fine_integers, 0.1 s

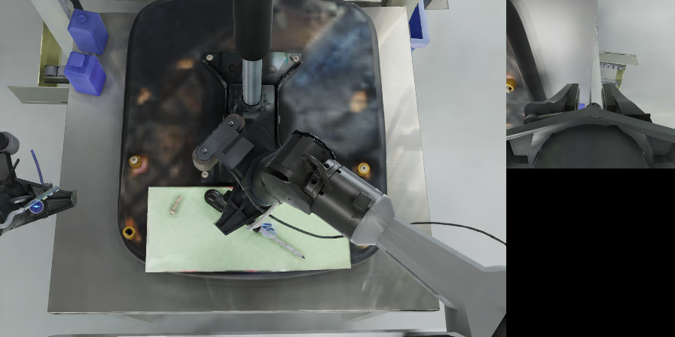R 244 4 133, 17 23 -96, -73 69 4, 37. L 247 311 130, 44 2 -90, -4 100 0, 22. Camera 27 3 919, 30 0 -95, -2 -100 0
24367,433,13308,-11337,26531,2190,3673,24669,31111,13016,-590,26903,80,2234

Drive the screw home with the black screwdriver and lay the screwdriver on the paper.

23741,1944,14023,-12240,26029,2196,3806,24941,32590,13005,-1417,26448,520,2376
